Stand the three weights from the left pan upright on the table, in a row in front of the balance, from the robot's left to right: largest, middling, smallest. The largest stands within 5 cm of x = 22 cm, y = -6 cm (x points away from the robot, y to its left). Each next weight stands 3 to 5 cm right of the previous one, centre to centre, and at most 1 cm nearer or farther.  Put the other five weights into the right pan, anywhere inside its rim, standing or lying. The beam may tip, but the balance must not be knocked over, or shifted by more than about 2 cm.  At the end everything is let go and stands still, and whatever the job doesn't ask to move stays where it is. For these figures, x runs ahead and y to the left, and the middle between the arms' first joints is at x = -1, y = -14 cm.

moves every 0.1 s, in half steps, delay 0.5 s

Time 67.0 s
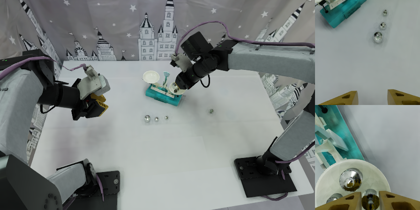C558 R533632358471591531572500569014 L467611317564572528541499409025

hold
R500500500500500500514
R500500500500500500507
R500500500500500500506
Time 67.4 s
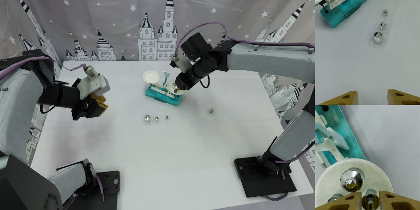C558 R533633358471591530572500570014 L467611317564572528541499409025

hold
hold
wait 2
R500486500
R502474500
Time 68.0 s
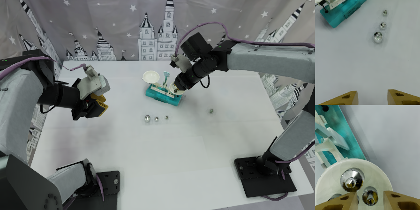C558 R533633358471591530572500570021 L467611317564572528541499409025

R513450492
R522426486
R555432466502500502506
R587444449505498503506
R616486431
R629526423
R620548429500494500500
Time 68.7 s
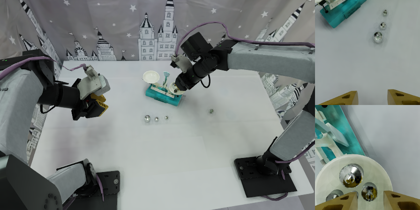C558 R535632357473592528572500569021 L467611317564572528541499409025

R605550439503492504500
R580540458507490507500
R560536470509490507500
R530528487509490507500
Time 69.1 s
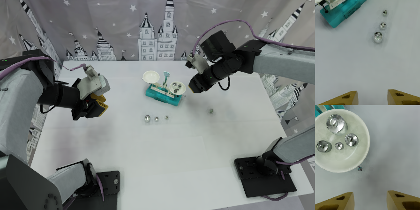C558 R552629347473592529573500568026 L467611317564572528541499409025

R511522496509490507500
R497506505509492507500
R491494508509494507500
R491488508507496505500
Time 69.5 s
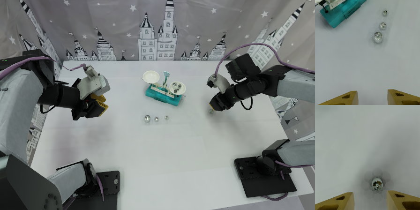C558 R570639337474593526573502568026 L467611317564572528541499409025

R493488505505498505500
R494490503
R496490503
R496490501
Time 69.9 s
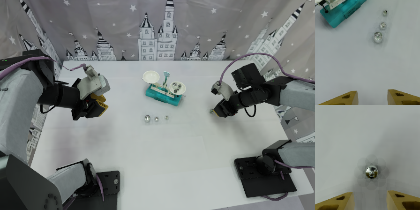C558 R573644335472592527571501571026 L467611317564572528541499409025

R498492500
R498496500
hold
hold
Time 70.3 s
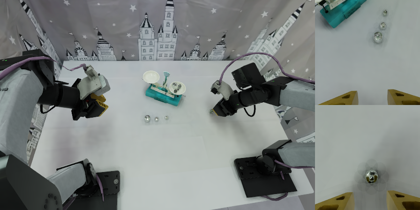C558 R572643336470591528570501571026 L467611317564572528541499409025

hold
R498518502
R499536506
R497552509
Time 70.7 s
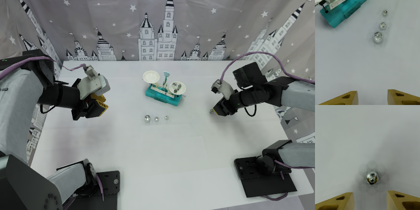C558 R572642336469591529570501571026 L467611317564572528541499409025

R495560509
R492546512
R490532514
R490520514
R492516512
R495512507
